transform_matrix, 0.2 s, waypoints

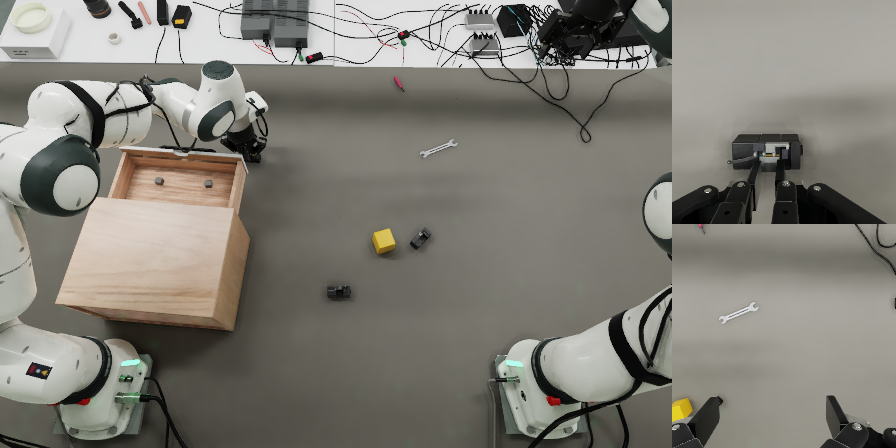R 611 -509 429, -3 3 -100, 4 -100 -3, 89. L 607 236 39, 0 0 -100, -11 -99 0, 16. Camera -54 -17 1074, 39 -1 -92, 0 -100 1
right matrix: 0.999 0.043 -0.032 0.611 0.044 -0.999 0.031 -0.509 -0.030 -0.033 -0.999 0.429; gripper: 0.089
left matrix: 0.994 -0.110 -0.004 0.607 -0.110 -0.994 -0.004 0.236 -0.003 0.004 -1.000 0.039; gripper: 0.016

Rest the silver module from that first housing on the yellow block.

left matrix: 0.994 -0.110 -0.003 0.601 -0.110 -0.994 -0.003 0.238 -0.003 0.003 -1.000 0.066; gripper: 0.000
